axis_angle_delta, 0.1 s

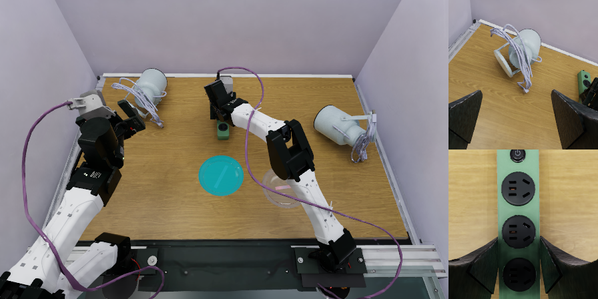R 553 11 24, 77 2 -64, 2 -100 0, 45. L 341 298 264, 97 21 -10, 23 -94 26, 83. Camera -140 16 854, 53 -1 -85, -1 -100 1

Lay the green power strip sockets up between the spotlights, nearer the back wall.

right position: 0.2 -0.2 0.2; rotation: 0.50 -0.60 -0.63 0.6; gripper: 0.0
left position: 0.0 0.0 0.0
